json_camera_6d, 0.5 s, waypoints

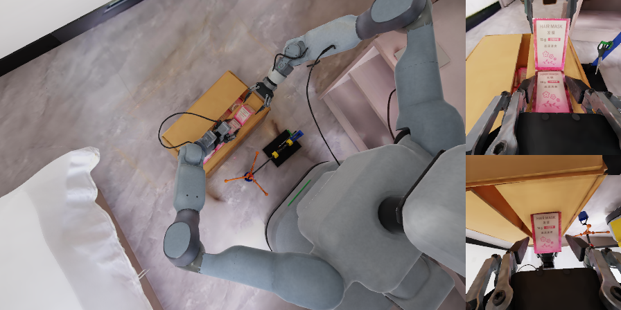R 80 -217 1056, -55 62 55, 71 70 -8, 75. L 7 -143 1083, 56 -50 66, 70 71 -7, 59. Camera 1285, 0 -13 -99
{"right": {"position": [0.080, -0.217, 1.056], "rotation": [0.440, -0.347, 0.829, 0.706, 0.703, -0.081], "gripper": 0.075}, "left": {"position": [0.007, -0.143, 1.083], "rotation": [0.430, -0.504, -0.749, 0.704, 0.706, -0.071], "gripper": 0.059}}

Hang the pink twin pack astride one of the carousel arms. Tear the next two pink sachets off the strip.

{"right": {"position": [0.068, -0.205, 1.058], "rotation": [0.596, -0.519, 0.612, 0.702, 0.707, -0.084], "gripper": 0.076}, "left": {"position": [0.007, -0.142, 1.083], "rotation": [0.430, -0.505, -0.749, 0.705, 0.706, -0.072], "gripper": 0.058}}
